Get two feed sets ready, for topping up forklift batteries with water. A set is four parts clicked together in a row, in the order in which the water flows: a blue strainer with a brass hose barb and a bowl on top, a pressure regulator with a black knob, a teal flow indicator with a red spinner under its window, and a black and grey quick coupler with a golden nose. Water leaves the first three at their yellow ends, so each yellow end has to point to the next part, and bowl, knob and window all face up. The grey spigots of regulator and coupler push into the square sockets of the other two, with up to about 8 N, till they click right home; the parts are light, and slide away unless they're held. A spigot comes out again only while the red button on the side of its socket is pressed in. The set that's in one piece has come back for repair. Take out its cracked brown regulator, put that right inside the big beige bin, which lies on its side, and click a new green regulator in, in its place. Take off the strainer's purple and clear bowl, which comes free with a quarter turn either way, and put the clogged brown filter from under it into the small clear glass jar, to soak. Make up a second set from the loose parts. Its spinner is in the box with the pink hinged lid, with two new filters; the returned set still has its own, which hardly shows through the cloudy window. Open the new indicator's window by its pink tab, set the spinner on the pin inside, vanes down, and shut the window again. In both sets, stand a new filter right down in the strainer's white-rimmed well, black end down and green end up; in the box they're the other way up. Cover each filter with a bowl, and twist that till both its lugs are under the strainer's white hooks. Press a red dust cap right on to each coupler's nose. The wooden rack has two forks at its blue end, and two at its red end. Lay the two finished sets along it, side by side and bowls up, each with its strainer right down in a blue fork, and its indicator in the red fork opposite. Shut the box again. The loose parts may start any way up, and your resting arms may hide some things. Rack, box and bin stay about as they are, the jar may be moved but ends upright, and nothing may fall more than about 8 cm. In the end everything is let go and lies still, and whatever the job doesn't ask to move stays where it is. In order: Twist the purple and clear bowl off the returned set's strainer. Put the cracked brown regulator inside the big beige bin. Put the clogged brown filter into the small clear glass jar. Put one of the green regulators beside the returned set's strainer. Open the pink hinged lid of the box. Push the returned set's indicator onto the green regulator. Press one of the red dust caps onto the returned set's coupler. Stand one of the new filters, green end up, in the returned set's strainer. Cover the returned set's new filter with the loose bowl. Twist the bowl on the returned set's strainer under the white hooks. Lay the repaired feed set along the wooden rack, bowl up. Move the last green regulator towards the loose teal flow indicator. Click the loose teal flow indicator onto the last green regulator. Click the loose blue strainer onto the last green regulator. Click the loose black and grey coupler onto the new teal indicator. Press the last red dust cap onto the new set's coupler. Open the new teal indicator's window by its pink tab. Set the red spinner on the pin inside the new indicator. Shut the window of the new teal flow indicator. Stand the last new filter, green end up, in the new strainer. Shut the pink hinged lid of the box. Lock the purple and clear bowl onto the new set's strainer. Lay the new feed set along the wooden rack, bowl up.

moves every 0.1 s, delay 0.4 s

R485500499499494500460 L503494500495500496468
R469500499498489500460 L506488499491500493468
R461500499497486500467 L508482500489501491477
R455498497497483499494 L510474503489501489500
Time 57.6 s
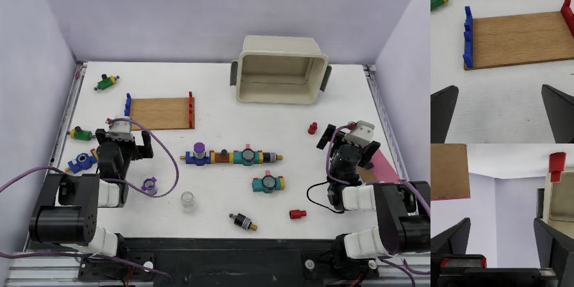C558 R608713389541513590409498542094 L444714390505518598600498495094

R455499496497483499500 L514481500485501488500
R458501496497484499500 L515491496482502488500
R456502496496483499500 L518492494481501487500
R456502496496483498500 L521490493481501487500
R458499497497484498500 L521488494483501488500
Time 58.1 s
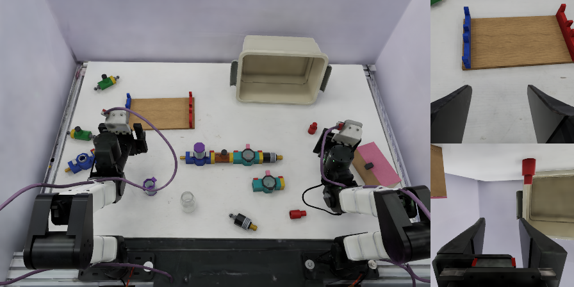C558 R596713389528516595404499528051 L445708391505526596600491497062

R455496499498483499500 L523486493483500488500
R454494499499482499500 L523486492483499488500
R456495499499483499500 L523487492484499489500
R455496498498483499500 L523488493483498489500
R454498498498482498500 L523492493481497490500
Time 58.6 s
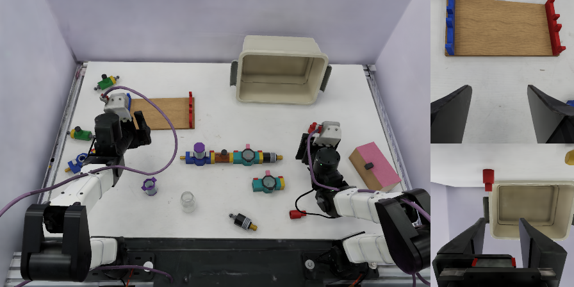C558 R578715386505522598400501505051 L450705391509546588597477502062

R456499498497483498500 L522495493481497491500
R454502498497482498500 L522495492481496492500
R453502497497482498500 L522495491481494492500
R455502497498483498500 L521495491482494493500
R454501497498482498500 L522495492482493494500
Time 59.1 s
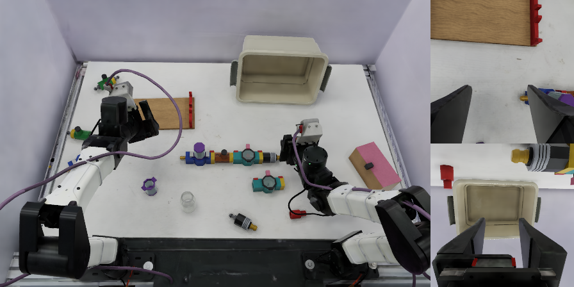C558 R562714385486523596401500485051 L457701390514558580594467508062

R453501497498481498500 L522497491481492495500
R455500497498482498500 L520497492482492496500
R453501496498482498500 L521498491482492496500
R451501495498481498500 L520499490481491497500
R454502495498482499500 L519498491482492497500
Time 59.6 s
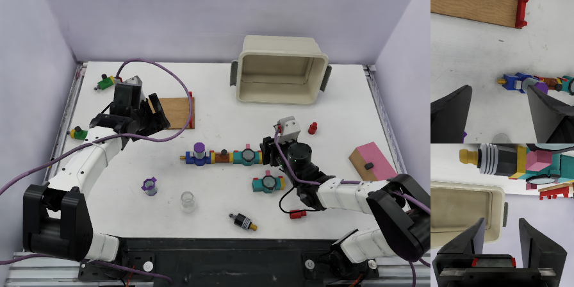C558 R544715384465528589407501463051 L467700389517574565590461521062

R453502495498481499500 L521499491482491498500
R452503494498481499500 L521501490481490500500
R454502494498481498500 L520501489482490500500
R459511494499483499500 L523504489480489502500
R466519494499485499500 L523507486478487503500
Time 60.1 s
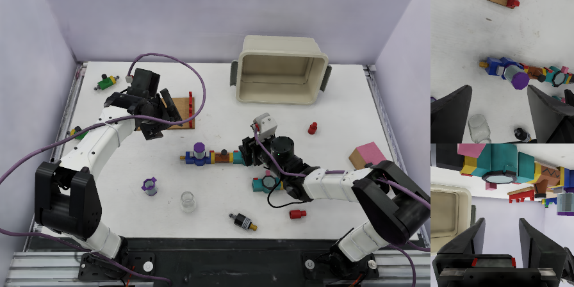C558 R528716383447532579417500444051 L475700388517585550586462535062

R478518495500490499500 L525510487476486505500
R485506497502493500500 L525514485475485506500
R489489500505496503500 L519517483475485508500
R490482503506497504500 L513517482477485509500
R491483503505498504500 L508514482481487509500
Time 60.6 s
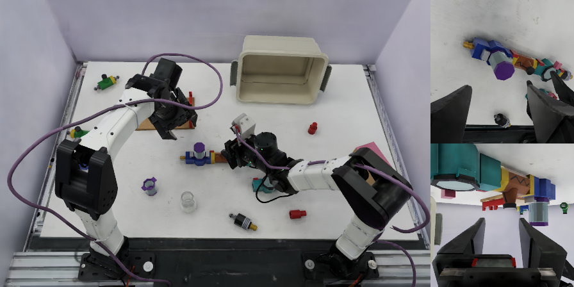C558 R516723381436538567427499431051 L485702387513593534581470550062

R491484502505498504500 L502512484486490508500
R492486502505498503500 L499509487490493506500
R495489501504499503500 L497507490493495505500
R497492501 L498506493495497504500
R499495501 L499507493496498504500
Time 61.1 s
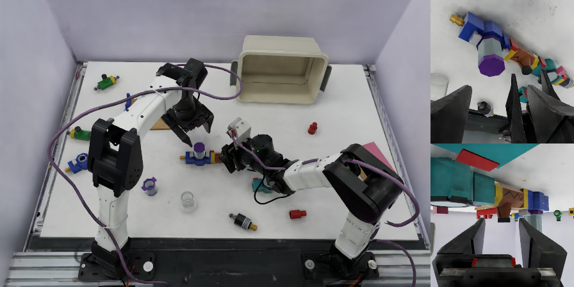C558 R514725380434539565430499429051 L494710385505599510574490566062

R500498500 L500508493496498504500
L500509493496498504500
L499509493496499504500
L498507494496499504500
L497505494497500503500
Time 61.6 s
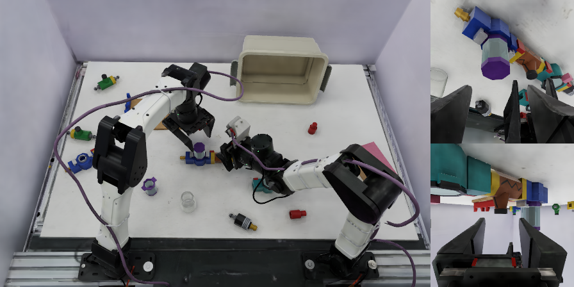C558 R512723380432535565431500428051 L494714384502600505571495570062

L497503494497500503500
L497503494497500503500
L497502494498500503500
L497502494498500503500
L498502495498500502500
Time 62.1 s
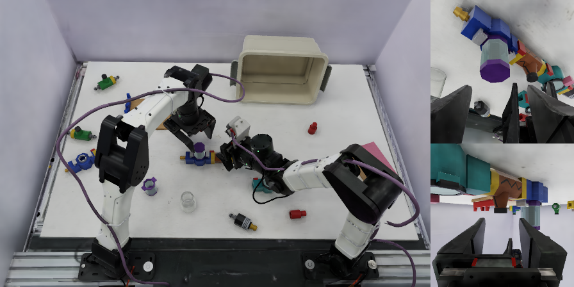C558 R512722380432534565431500428051 L494715383501600503570497571062

L498502496
L498501497
L498501498
hold
hold
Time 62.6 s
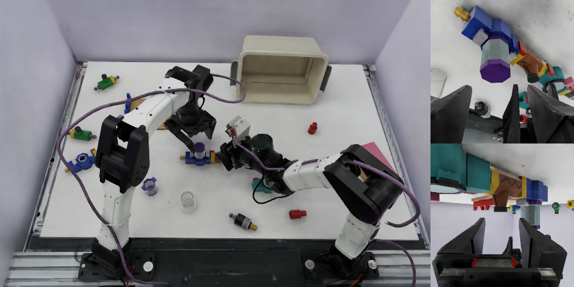C558 R512722380432534565431500428051 L494716383500600503570498571062

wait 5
R501507500 L500509500
R501512500 L500515501
R501516500499499499500 L500519502
R500516501 L502513506
R500519501 L503510508503499498500
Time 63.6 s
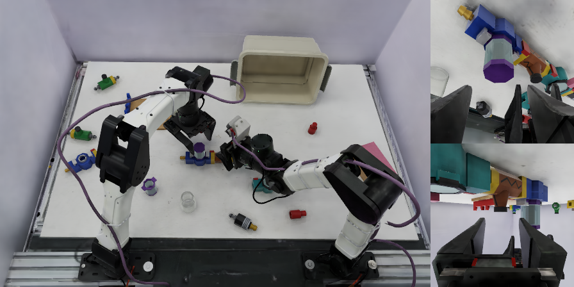C558 R512722380432534565431500428051 L494716382499600501570500571062

R501520501 L504508508503499498500
R501519501 L503509507503499499500
R501519500 L503509506503500499500
R501518501 L503510506503500499500
R501518501 L503510507503500499500
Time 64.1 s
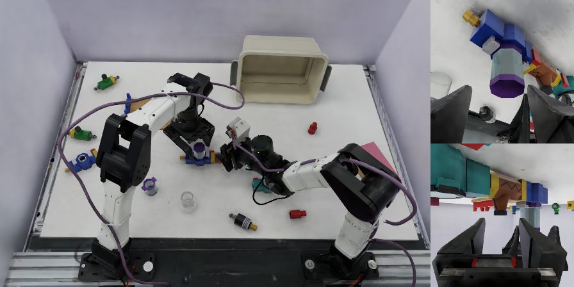C558 R512724380432533565431500428051 L493722380498600499570503571062

R501516501 L503507507503500498500
R501514500 L503504507503500498500
R501512500 L503501507503500498500
R501512500 L503499506503500499500
R502512500 L503499506
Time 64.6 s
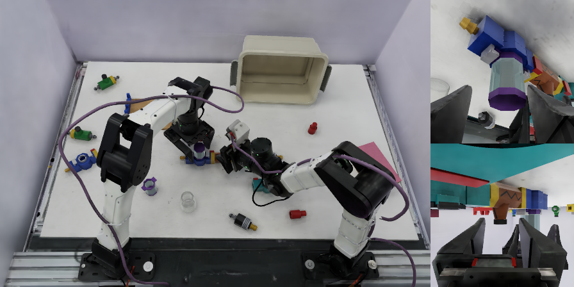C558 R512726380432534565431500428051 L493725380497600499570503572062

R502513500 L502498505
R502512500 L501499504
R502507500 L501498503
R501502501 L501498502
R500498502 L500498501
